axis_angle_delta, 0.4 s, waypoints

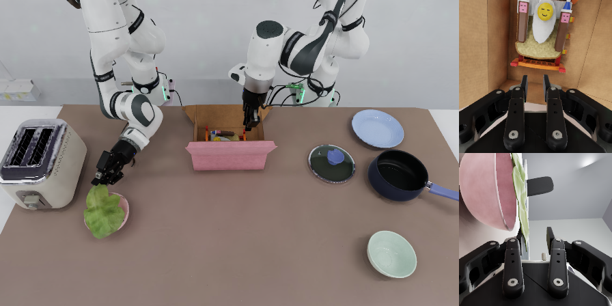R 606 -433 97, 93 -38 2, -3 -2 100, 34. L 398 40 149, 8 -10 -99, -99 -16 -6, 26. Camera 1052 -32 900, -58 1 -81, 0 100 2

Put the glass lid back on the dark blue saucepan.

right position: -0.3 0.6 0.3; rotation: 0.23 -0.94 0.24 2.2; gripper: 3.4
left position: 0.6 6.6 -0.2; rotation: 0.08 0.27 0.96 5.2; gripper: 2.5
